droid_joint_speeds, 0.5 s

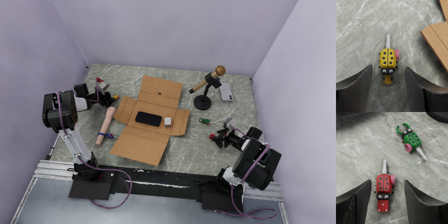R joints -31 81 20 -7 -66 -64, 253 -289 42, 62 70 -36, 75 -66 1, 49. L joints 17 112 51 20 49 31, 447 329 37, 72 -56 -40, -61 -79 0, 47. Camera -173 -46 924, 53 2 -85, 8 -100 2

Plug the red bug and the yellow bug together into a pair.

[0.04, 0.06, -0.05, 0.20, 0.02, 0.09, 0.42, -0.02, 0.04, 0.00, 0.04, -0.01, -0.01, 0.46]
